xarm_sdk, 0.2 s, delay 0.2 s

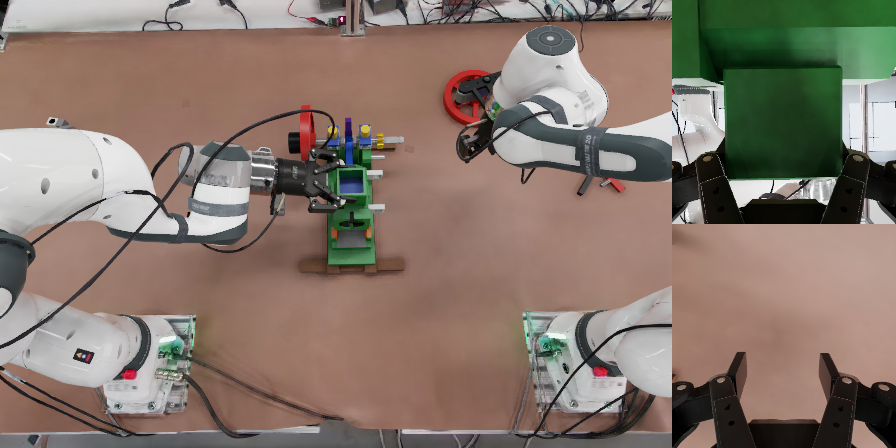R 408 -285 203, -1 0 -100, 33 -94 0, 60. L 326 10 234, 3 -94 -33, 100 2 4, 69. Camera -47 30 1042, 33 2 -94, -1 -100 -3
right.set_servo_cartesian([408.5, -284.5, 203.1, -179.9, 0.7, 19.3])
right.set_gripper_position(581)
left.set_servo_cartesian([326.4, 10.1, 233.9, 173.8, 70.3, 85.2])
left.set_gripper_position(674)

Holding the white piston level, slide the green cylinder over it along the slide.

right.set_servo_cartesian([408.5, -284.6, 202.8, -179.9, 0.7, 19.3])
right.set_gripper_position(576)
left.set_servo_cartesian([289.8, 10.8, 228.0, 177.3, 70.9, 88.7])
left.set_gripper_position(279)
